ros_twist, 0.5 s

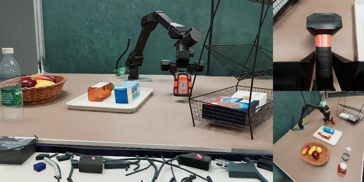R 469 259 70, 56 -1 -83, 0 -100 2, 29. Camera 1682 181 270, -98 -10 -20, -10 100 0

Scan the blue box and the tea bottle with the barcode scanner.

twist: {linear: {x: 0.000, y: 0.005, z: -0.017}, angular: {x: 0.00, y: 0.00, z: 0.00}}
gripper: {position: 0.000}
